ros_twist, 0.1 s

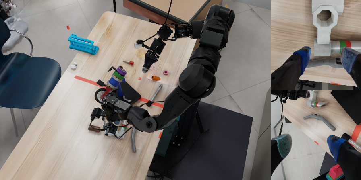R 245 -18 198, 16 82 -55, 21 -58 -79, 49. L 282 233 60, -9 5 -99, 11 -99 -6, 41. Camera -20 739 1240, 21 -52 -83, -93 -38 0

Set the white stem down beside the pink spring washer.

right_twist: {linear: {x: -0.078, y: -0.008, z: -0.026}, angular: {x: 0.41, y: 0.92, z: -0.48}}
right_gripper: {position: 0.048}
left_twist: {linear: {x: 0.000, y: -0.019, z: -0.003}, angular: {x: -0.09, y: -0.01, z: 0.02}}
left_gripper: {position: 0.042}
